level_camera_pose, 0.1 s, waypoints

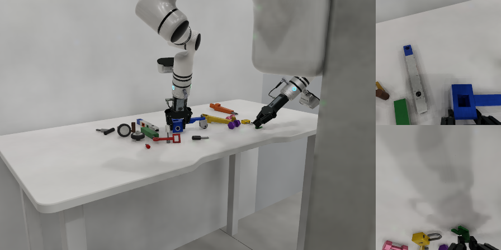R 249 299 1159, -70 71 -9, 14 1 -99, 12. L -34 292 1104, -8 88 46, 97 -4 25, 36. Camera 318, 0 26 97, 100 0 0
R562575540430571491514501401012 L491573526492588546597496525036

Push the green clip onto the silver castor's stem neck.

R562574540430570490515501401000 L492573526492588546597496525000
